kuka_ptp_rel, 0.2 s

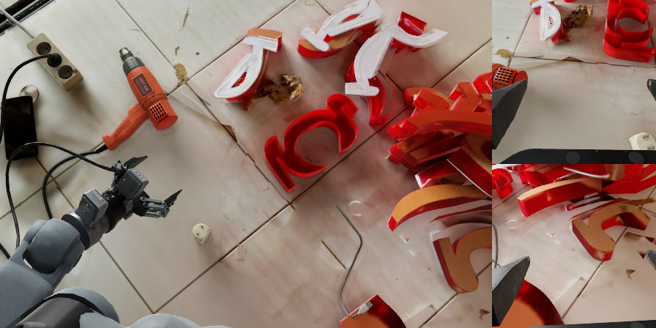R joints -119 53 45 114 29 -4 -11, 304 -337 235, 79 22 -58, 28 -96 2, 101. L joints 116 -62 -49 -114 -23 8 17, 309 338 233, 80 -20 -57, -25 -97 -2, 101. Camera 111 34 1451, 24 13 -96, 49 -87 0

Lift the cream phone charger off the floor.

R: PTP_REL {A1 0.64, A2 -0.32, A3 -1.53, A4 -0.09, A5 -1.26, A6 0.33, A7 -0.27}
